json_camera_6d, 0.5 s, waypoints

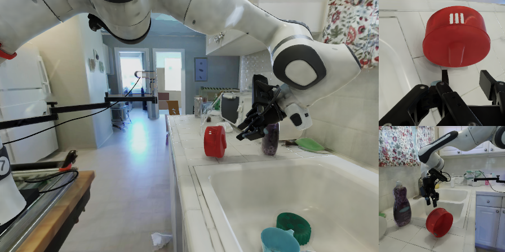R 179 21 639, -51 50 70, 25 -70 67, 45. Camera 498, -1 -97 -25
{"arm": {"position": [0.179, 0.021, 0.639], "rotation": [-0.825, -0.516, -0.232, 0.246, -0.696, 0.674], "gripper": 0.045}}

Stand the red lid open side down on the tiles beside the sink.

{"arm": {"position": [0.137, 0.060, 0.690], "rotation": [-0.840, -0.487, -0.239, 0.252, -0.741, 0.623], "gripper": 0.045}}
